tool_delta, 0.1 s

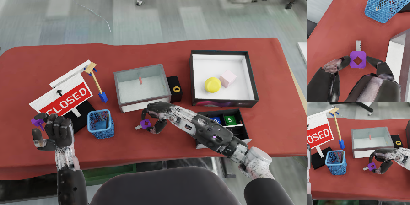R -36 729 288, -51 86 -8, -46 -19 87, 32, tips 19 9 142, 21 67 146, 4 36 88, -12 31 84, -31 31 83. L -311 488 190, -23 -97 -7, -8 -5 100, 24, tips 14 20 140, 13 68 145, 15 37 84, 30 31 80, 47 27 75. Camera 766, -1 89 46, 100 1 0

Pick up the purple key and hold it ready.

R509517450483492478489t500500500i500500500 L500500500500500500504t500501500i500500500
